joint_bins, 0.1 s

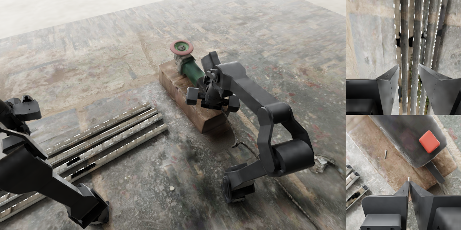R joints 7 82 65 -57 3 25, 297 -200 127, 27 -2 -96, -30 -95 -6, 0. L joints 39 96 91 -85 0 105, 229 416 176, 0 0 -100, -91 -41 0, 34. Camera -118 3 709, 56 -9 -82, -14 -99 1

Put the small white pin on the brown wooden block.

128 129 125 132 128 128 0 128 128 128 128 128 128 102
